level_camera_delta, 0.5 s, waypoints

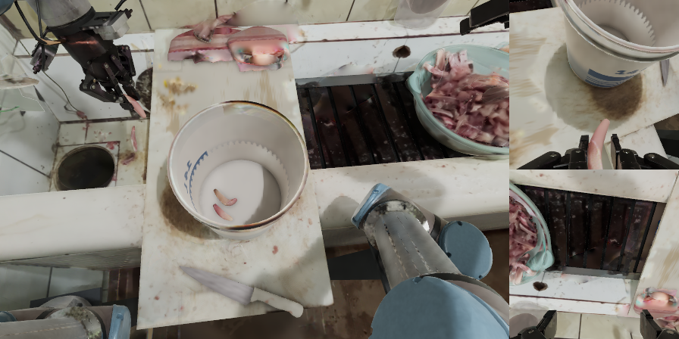R 433 335 430, -9 88 47, -98 1 -21, 87. L -240 483 352, 23 95 -23, -25 -17 -95, 26. Camera 758, 5 92 38, 100 -5 0

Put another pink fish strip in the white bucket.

R500500500500500500501 L634433415499501506499
